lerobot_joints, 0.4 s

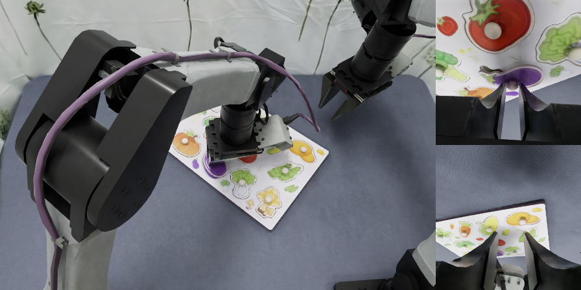R joints 2 111 88 -66 -1 63, 350 -203 93, 3 2 -100, -87 -49 -3, 32. L joints -41 117 83 -55 0 45, 283 37 26, 0 0 -100, -100 -8 0, 17. Camera -8 72 584, 50 -7 -86, -7 -100 4
{"right_j1.pos": 2.1, "right_j2.pos": 110.6, "right_j3.pos": 88.0, "right_j4.pos": -66.1, "right_j5.pos": -1.1, "right_j6.pos": 62.6, "right_grip.pos": 37, "left_j1.pos": -40.9, "left_j2.pos": 117.5, "left_j3.pos": 82.6, "left_j4.pos": -54.9, "left_j5.pos": 0.2, "left_j6.pos": 44.8, "left_grip.pos": 19}

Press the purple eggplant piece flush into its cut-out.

{"right_j1.pos": 2.1, "right_j2.pos": 110.6, "right_j3.pos": 88.0, "right_j4.pos": -66.1, "right_j5.pos": -1.1, "right_j6.pos": 62.6, "right_grip.pos": 38, "left_j1.pos": -41.1, "left_j2.pos": 116.5, "left_j3.pos": 84.3, "left_j4.pos": -57.7, "left_j5.pos": 0.2, "left_j6.pos": 45.7, "left_grip.pos": 0}
